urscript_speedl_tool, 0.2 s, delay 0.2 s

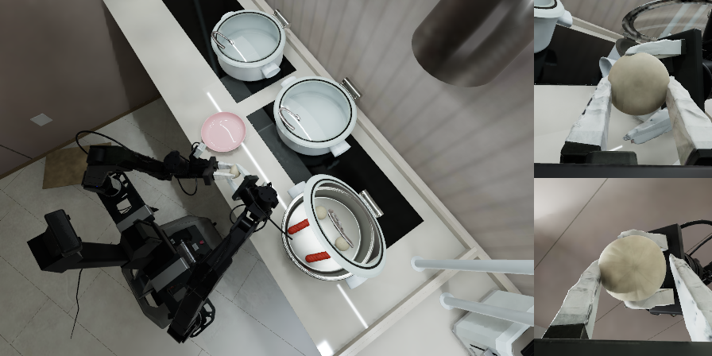R -115 822 286, -55 15 82, -53 69 -49, 59. L -117 818 289, 99 -10 -4, -9 -52 -85, 42. Camera 1009, 0 95 31, 100 0 0

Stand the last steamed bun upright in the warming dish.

speedl(in_tool([0.005, 0.000, -0.002, 0.00, 0.00, 0.00]), a=5) # right
rq_move(166) # right
speedl(in_tool([0.002, 0.000, 0.001, 0.00, 0.00, 0.00]), a=5) # left
rq_move(166) # left
